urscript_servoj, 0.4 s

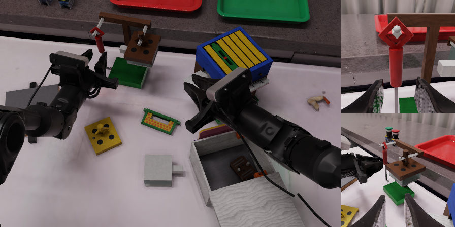R joints 29 100 -53 -36 -35 28, 391 15 219, 63 75 -20, 76 -65 -1, 19. L joints -2 119 -52 10 -57 -6, 517 251 123, 98 -16 -14, -16 -99 -1, 34. Camera 2 15 752, 51 6 -86, 11 -99 0
servoj([0.5072, 1.7422, -0.9292, -0.6322, -0.6175, 0.4836]) # right
rq_move(206) # right
servoj([-0.0299, 2.0833, -0.9096, 0.1809, -0.9895, -0.1102]) # left
rq_move(169) # left

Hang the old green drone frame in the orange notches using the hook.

rq_move(203) # right
servoj([-0.0240, 2.1210, -1.0043, 0.2057, -0.9346, -0.1345]) # left
rq_move(167) # left
